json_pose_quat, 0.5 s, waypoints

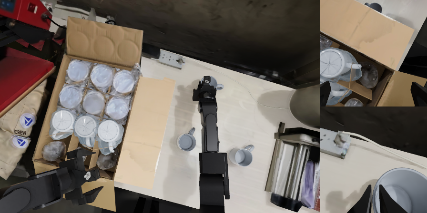R 669 -107 107, 77 21 -61, 27 -96 0, 9. L 230 186 457, 24 -45 -86, -88 -48 0, 99. Camera 375 20 1127, 13 4 -99, 24 -97 0
{"right": {"position": [0.669, -0.107, 0.107], "rotation": [0.060, -0.888, -0.122, -0.440], "gripper": 0.009}, "left": {"position": [0.230, 0.186, 0.457], "rotation": [0.138, 0.828, -0.492, 0.229], "gripper": 0.099}}

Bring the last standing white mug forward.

{"right": {"position": [0.561, -0.147, 0.132], "rotation": [0.094, -0.867, -0.179, -0.456], "gripper": 0.000}, "left": {"position": [0.245, 0.215, 0.448], "rotation": [0.112, 0.839, -0.500, 0.184]}}
